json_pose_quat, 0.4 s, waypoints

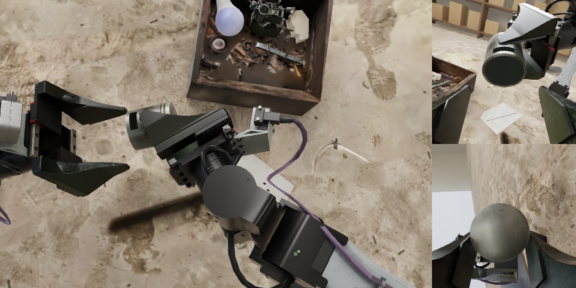R 162 36 306, 68 66 -33, -9 -38 -92, 57. L 134 88 279, 46 -77 45, -89 -39 25, 87. Camera 11 3 866, 27 -9 -96, 30 -94 17
{"right": {"position": [0.162, 0.036, 0.306], "rotation": [0.506, -0.781, 0.237, -0.279], "gripper": 0.057}, "left": {"position": [0.134, 0.088, 0.279], "rotation": [0.519, 0.489, -0.192, 0.674], "gripper": 0.087}}

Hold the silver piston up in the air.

{"right": {"position": [0.161, 0.036, 0.306], "rotation": [0.505, -0.782, 0.236, -0.279], "gripper": 0.016}, "left": {"position": [0.159, 0.047, 0.307], "rotation": [0.519, 0.492, -0.195, 0.672]}}
